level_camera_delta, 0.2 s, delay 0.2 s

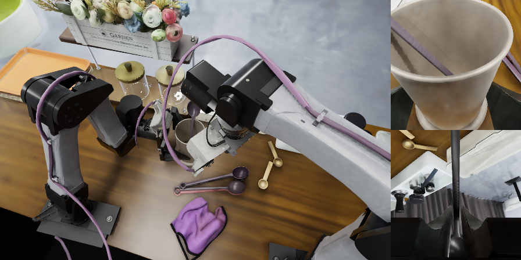R 122 465 302, 17 92 36, -62 -18 76, 11. L -17 642 339, 97 6 -22, -22 1 -98, 84. Camera 694, 0 85 52, 100 0 0

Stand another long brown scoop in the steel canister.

R440475529520472470489 L499502499497500502482
